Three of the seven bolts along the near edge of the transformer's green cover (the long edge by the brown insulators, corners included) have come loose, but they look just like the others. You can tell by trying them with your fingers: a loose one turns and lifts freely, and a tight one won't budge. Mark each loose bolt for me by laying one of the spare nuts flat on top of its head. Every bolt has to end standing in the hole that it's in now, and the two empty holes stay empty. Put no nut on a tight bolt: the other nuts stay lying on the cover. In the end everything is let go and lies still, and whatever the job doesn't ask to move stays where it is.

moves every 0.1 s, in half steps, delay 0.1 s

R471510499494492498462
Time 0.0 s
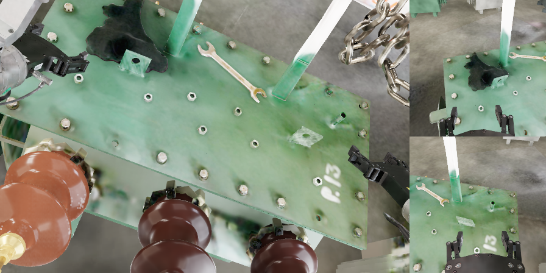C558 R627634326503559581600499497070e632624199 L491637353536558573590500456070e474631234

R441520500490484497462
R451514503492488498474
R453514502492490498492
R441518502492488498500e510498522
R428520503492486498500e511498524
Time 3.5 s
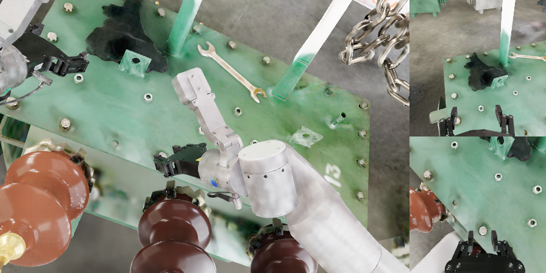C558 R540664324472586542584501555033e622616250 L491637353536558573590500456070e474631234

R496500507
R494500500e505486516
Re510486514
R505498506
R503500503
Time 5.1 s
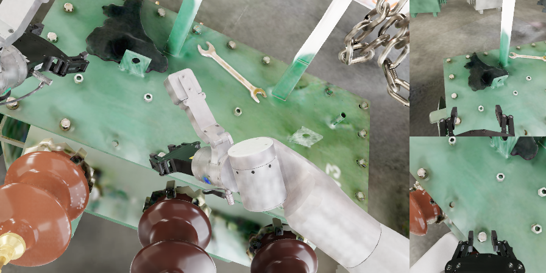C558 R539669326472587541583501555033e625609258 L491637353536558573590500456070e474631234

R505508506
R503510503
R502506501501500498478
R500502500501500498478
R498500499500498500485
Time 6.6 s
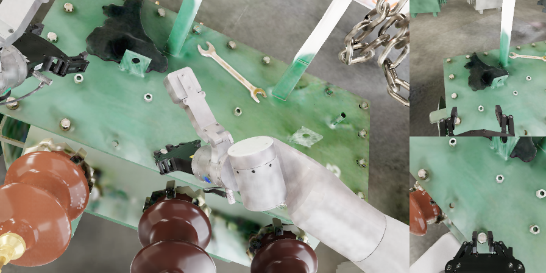C558 R540668327473587542583499556019e627605261 L491637353536558573590500456070e474631234

R503496503
hold
hold
hold
R500510500
R500520500
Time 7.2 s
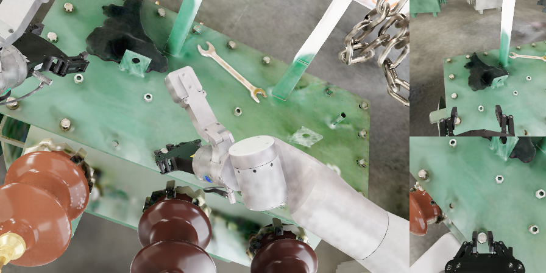C558 R540667327473587542583499556019e627603262 L491637353536558573590500456070e474631234

R500522500
R498516499
R498506499500500500514
R498502499500500500514
R498502499499500502510
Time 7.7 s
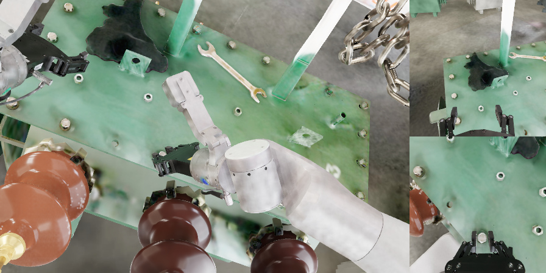C558 R540671327473587542583499556025e627604262 L491637353536558573590500456070e474631234

hold
hold
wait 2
R502486501
R503472503500502500500
R519472521500504500500
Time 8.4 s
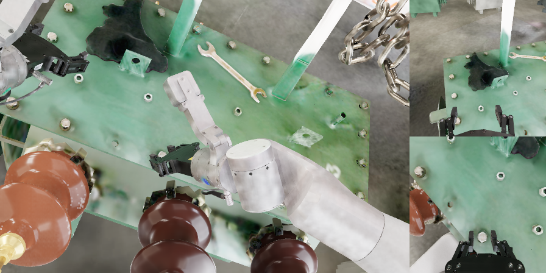C558 R540669327472587542583500556031e628603262 L491637353536558573590500456070e474631234

R537480537500506500500
R554488548501508498500
R555494546501506498500
R548496542
R534496532500504500500
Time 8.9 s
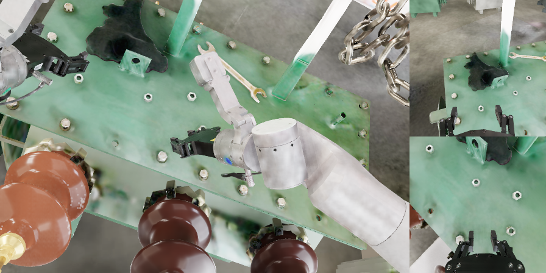C558 R549666335474587542585500552031e631600263 L491637353536558573590500456070e474631234

R528496525
R524498522
R524498522503504499500
R520498517
R513500512e506486508
